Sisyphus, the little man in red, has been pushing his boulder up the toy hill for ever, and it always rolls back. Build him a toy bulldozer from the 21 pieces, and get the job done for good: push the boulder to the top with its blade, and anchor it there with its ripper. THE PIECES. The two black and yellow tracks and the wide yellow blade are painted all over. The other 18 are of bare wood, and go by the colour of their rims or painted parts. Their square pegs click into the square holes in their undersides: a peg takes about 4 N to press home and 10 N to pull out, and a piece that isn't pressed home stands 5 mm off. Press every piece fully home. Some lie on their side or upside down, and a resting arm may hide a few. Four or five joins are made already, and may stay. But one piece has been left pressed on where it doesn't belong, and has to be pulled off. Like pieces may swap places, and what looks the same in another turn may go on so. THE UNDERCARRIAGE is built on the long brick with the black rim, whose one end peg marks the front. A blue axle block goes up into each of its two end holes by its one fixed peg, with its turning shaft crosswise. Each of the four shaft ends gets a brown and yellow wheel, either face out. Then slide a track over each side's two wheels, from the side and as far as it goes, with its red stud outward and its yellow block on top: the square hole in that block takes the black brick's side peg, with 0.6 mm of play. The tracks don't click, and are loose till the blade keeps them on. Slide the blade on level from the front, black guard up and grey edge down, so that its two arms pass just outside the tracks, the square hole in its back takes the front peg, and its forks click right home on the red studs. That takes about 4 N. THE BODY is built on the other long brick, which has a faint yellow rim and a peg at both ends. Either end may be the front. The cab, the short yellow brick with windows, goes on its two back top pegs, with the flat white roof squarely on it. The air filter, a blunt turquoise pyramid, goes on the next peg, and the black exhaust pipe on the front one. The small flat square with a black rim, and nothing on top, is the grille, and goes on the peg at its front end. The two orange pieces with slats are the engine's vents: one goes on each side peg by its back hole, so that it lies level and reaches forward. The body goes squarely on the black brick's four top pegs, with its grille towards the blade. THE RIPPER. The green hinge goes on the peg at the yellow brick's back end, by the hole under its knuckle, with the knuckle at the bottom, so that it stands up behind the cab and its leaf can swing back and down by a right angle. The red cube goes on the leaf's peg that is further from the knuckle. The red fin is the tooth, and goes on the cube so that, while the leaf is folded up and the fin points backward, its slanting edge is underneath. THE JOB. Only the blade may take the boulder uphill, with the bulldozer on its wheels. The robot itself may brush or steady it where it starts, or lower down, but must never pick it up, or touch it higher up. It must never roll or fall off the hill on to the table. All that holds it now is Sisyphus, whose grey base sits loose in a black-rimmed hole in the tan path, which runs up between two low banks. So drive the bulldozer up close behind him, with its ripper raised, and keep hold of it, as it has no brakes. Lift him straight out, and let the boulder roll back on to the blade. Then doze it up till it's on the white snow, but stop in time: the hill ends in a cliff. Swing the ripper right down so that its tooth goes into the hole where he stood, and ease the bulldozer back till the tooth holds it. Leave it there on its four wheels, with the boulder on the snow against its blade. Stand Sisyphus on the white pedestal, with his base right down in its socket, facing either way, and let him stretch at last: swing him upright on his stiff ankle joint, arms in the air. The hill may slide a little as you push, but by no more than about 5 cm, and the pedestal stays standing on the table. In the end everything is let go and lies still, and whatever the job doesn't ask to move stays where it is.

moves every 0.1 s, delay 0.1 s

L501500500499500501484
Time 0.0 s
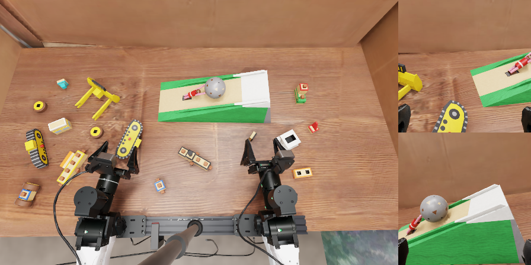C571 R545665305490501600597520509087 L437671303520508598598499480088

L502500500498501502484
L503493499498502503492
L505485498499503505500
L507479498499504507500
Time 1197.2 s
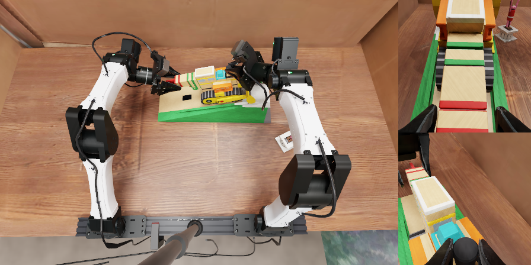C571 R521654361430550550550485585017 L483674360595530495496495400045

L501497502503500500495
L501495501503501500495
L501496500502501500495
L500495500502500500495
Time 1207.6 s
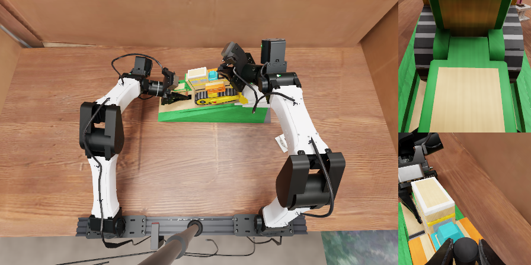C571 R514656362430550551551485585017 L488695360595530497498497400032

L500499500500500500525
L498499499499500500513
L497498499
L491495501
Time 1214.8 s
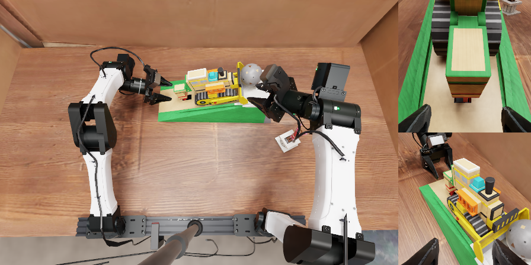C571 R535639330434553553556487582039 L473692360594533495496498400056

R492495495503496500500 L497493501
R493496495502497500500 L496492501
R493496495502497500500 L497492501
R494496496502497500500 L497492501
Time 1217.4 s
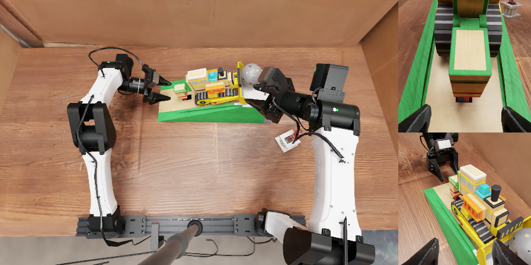C571 R533638329431551552552485584039 L472691361595531496497498400056

L500496500
L500496500
L500496500
L500496500
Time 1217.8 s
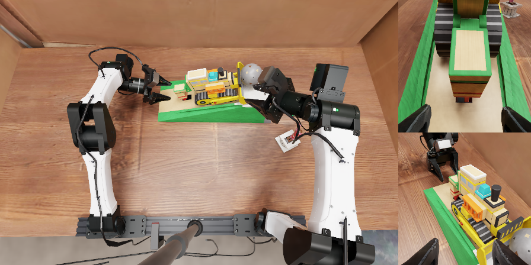C571 R533638329431551552552485584039 L472691361595531496497498400056

L500496500
L500496500
L500497500
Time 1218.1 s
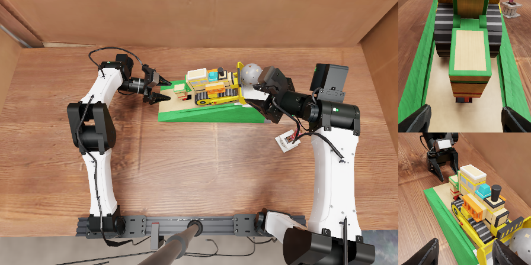C571 R533638329431551552552485584039 L472691361595531496497498400056

L500497500
L500497500
L500497500
L500497500
done
